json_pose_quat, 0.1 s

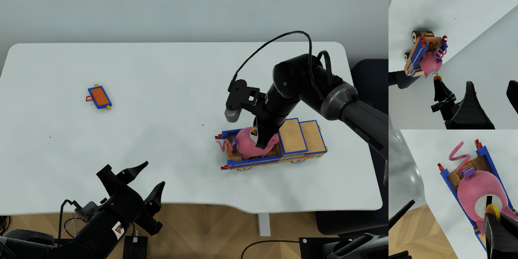R 275 -155 218, -1 3 -100, 93 -36 -2, 4. L 145 86 288, 73 -38 -57, 65 64 41, 44. Camera -3 6 854, 40 -1 -92, 0 -100 1
{"right": {"position": [0.275, -0.155, 0.218], "rotation": [0.017, -0.824, -0.566, -0.005], "gripper": 0.004}, "left": {"position": [0.145, 0.086, 0.288], "rotation": [0.462, 0.426, 0.778, 0.010], "gripper": 0.044}}

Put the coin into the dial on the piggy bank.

{"right": {"position": [0.280, -0.158, 0.216], "rotation": [0.008, -0.826, -0.564, -0.010], "gripper": 0.000}}
